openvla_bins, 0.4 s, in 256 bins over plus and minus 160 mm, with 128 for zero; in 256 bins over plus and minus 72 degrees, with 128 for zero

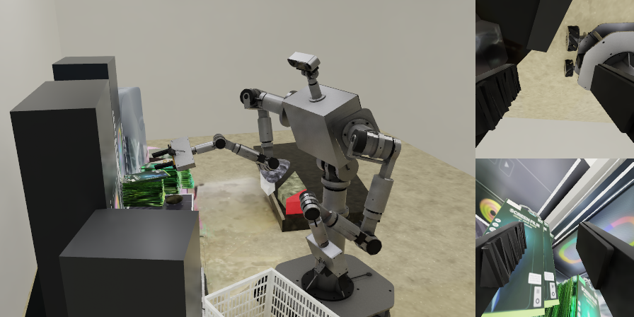R -361 11 1982, -96 27 -6, -27 -85 45, 51. L 327 399 1483, 35 80 48, -43 -32 85, 72. Base. Camera 883, 0 -94 -34

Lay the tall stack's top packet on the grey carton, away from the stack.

178 135 110 178 147 132 122 128 128 128 128 128 128 255 128 128 128
